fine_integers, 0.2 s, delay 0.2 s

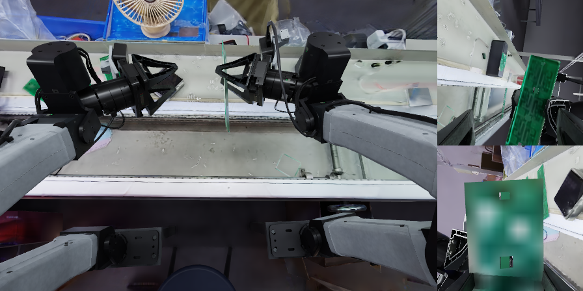R 338 -32 291, 36 92 -18, 12 -23 -97, 46. L 335 84 287, 48 -84 -26, 16 -21 97, 61. Camera 57 5 682, 31 -4 -95, -4 -100 3
33827,-3210,29125,-17611,1542,-4135,4580,33482,8371,28704,17782,4997,3409,6087

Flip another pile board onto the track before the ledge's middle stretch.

31774,-8939,25255,-20961,1606,-6265,3413,35707,13486,25849,21516,6946,3664,6160
